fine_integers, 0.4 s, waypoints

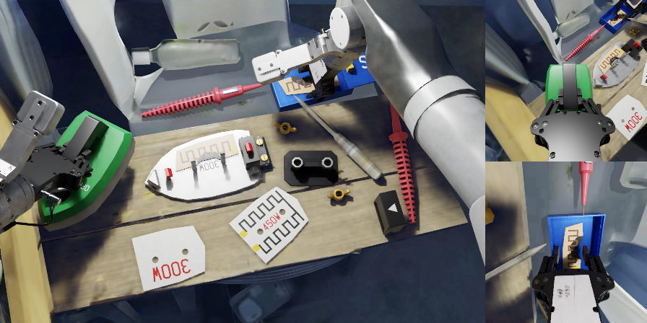R 611 -164 32, 16 19 -97, 98 6 18, 42. L 502 230 191, 54 -46 -71, -65 -76 0, 22. Camera 124 68 1119, 32 -7 -95, -22 -97 0
61103,-16445,3220,-21085,-22816,-3926,4193,50243,23028,19117,25164,-9256,10370,2193

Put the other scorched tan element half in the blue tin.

60809,-15705,7201,-21147,-22742,-3759,4241,50239,23036,19103,25157,-9263,10362,0
